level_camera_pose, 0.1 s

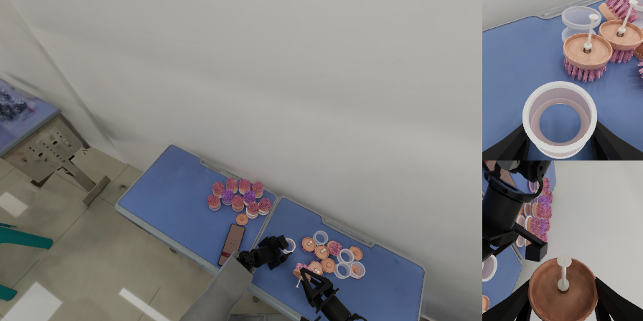R 188 771 111, -58 19 80, -11 -98 15, 50. L 175 958 233, 80 49 35, 41 -1 -91, 50. Base. Camera 972, 0 83 56, 100 0 0
R547693278442519580489402515050 L544739308580549535541499409050 B500500500

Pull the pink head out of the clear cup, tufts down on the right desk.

R547695277445521581499403524044 L544740308580549536542499409064
